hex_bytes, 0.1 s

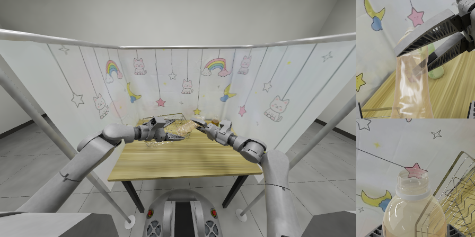R 107 386 546, -61 14 78, 39 91 14, 65. L -1 383 480, 74 37 57, 43 39 -81, 119. Base. Camera 650, 0 54 84, 100 1 0

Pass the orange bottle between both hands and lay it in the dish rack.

8008008008008008007D97DD82184E7EC7F180402E800800800
